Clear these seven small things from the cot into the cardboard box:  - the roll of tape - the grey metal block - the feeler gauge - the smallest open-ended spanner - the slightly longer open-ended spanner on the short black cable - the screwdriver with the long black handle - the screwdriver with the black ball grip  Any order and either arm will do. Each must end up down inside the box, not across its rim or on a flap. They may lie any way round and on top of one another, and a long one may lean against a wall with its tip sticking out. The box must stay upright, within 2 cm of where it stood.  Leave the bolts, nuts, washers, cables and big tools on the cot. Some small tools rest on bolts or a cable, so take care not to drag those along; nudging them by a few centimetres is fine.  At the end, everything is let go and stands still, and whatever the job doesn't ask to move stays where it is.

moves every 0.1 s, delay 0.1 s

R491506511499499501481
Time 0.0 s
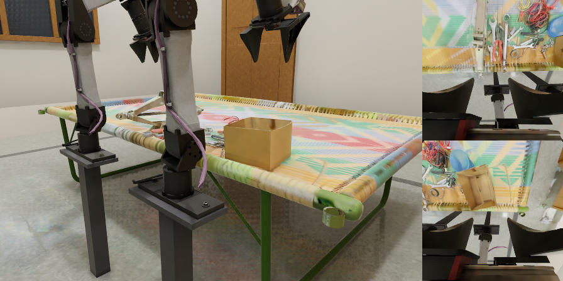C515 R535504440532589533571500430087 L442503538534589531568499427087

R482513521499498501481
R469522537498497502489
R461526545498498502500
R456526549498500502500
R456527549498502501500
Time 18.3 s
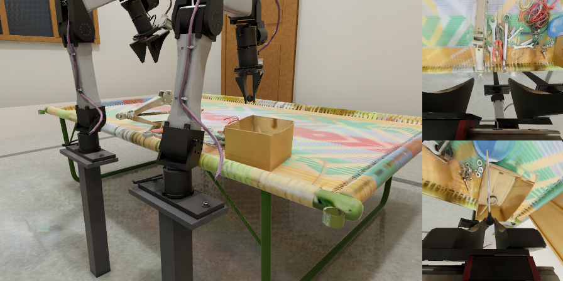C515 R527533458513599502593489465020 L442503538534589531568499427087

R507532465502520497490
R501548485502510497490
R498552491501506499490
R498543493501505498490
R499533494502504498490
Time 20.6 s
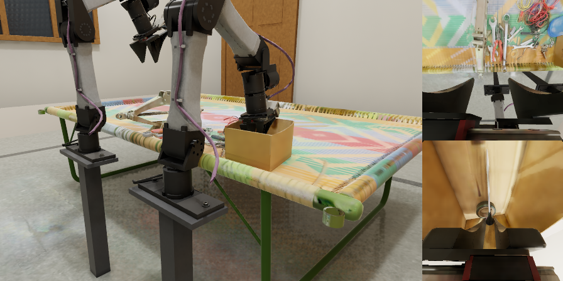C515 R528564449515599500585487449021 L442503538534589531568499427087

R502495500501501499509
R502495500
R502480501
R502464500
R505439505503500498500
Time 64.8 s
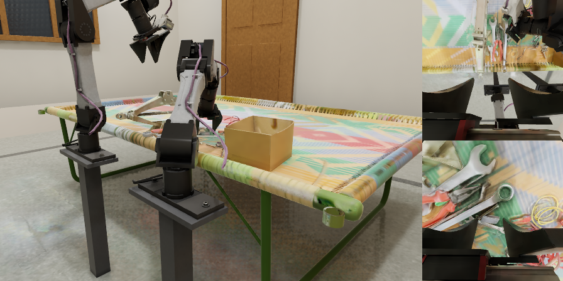C515 R491574544485586549596501529064 L442503538534589531568499427087

R497510492496500499500
R497511492496500499500
R497511492496500499500
R497511492496500499500
R497511492496500499500
R497511492496500499500
R497510493496500499500
R497510493496500499500
R497510493496500499500
R497510493496499500460
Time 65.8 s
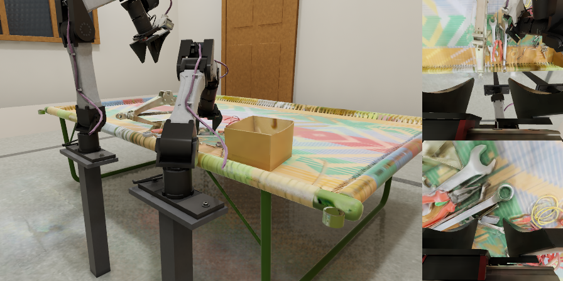C515 R491573544485586549596500529064 L442503538534589531568499427087

R496510493496499500460
R500510493496500499460
R502510493496501499460
R502510493496501499460
R502496495499501499490
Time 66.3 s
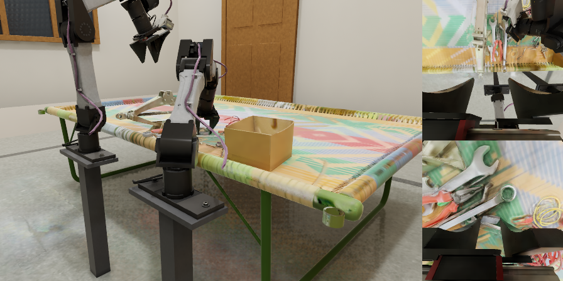C515 R490574544484586549595501530049 L442503538534589531568499427087

R502481497502500499490
R503463497506501498490
R504445499509502498490
R514430487509507498490
R523419476508512498490
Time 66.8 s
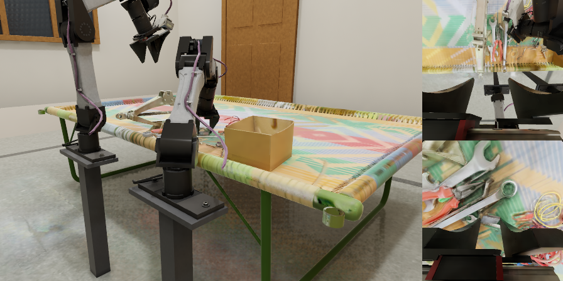C515 R490570541485586549596500529049 L442503538534589531568499427087

R533417461505518499490
R540421454503522500490
R548432447501525500490
R548440445500526500490
R547449442501526500490
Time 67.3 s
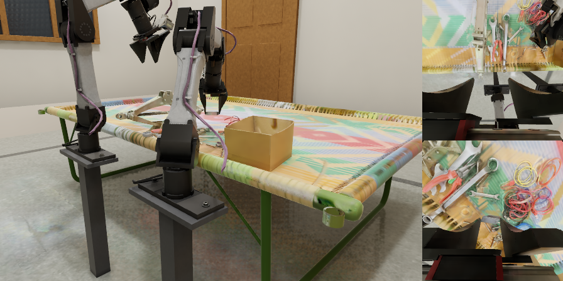C515 R501547521496588547600500507049 L442503538534589531568499427087

R546454440502525500490
R547462436503525500490
R548469435504525499490
R548476434504525498490
R547480435504524498490
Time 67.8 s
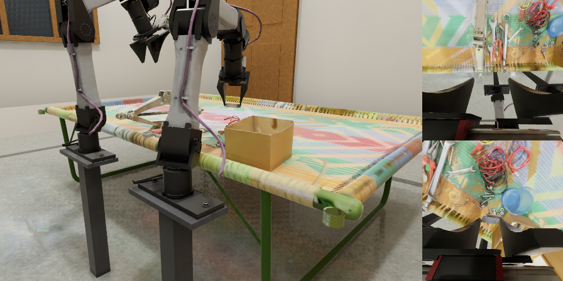C515 R519538494509590543597502477049 L442503538534589531568499427087

R547483436505523497490
R547485436505523497490
R538503449505518496490
R528519463505513496490
R514537479503507498490
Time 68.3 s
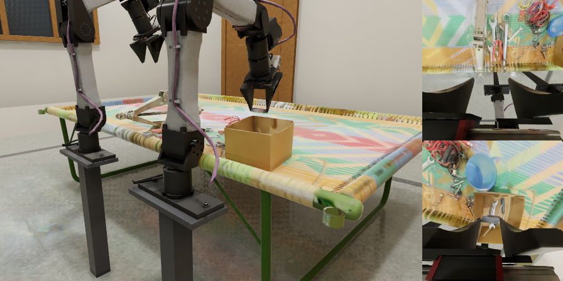C515 R536542470523588541586501450049 L442503538534589531568499427087

R506544489502503499490
R503536495
R503529496
R505521498
R505519499
